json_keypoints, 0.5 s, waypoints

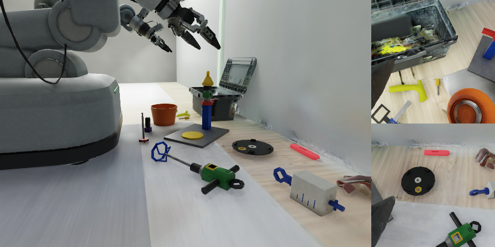R 295 -337 356, 76 15 -63, 17 -99 -3, 101. L 302 334 368, 73 -25 -64, -33 -94 -1, 98. Camera 107 -903 331, 21 94 -27, 98 -22 0
{"right": {"points": [203.4, -354.9, 431.4, 284.8, -277.1, 357.8, 305.3, -396.7, 354.2]}, "left": {"points": [214.7, 363.6, 444.8, 283.0, 278.4, 367.7, 321.9, 389.9, 369.3]}}

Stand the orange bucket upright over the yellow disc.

{"right": {"points": [219.1, -333.9, 354.2, 305.8, -287.9, 266.0, 281.1, -394.2, 254.5]}, "left": {"points": [247.2, 370.9, 353.1, 277.2, 306.3, 251.5, 312.3, 358.3, 248.3]}}
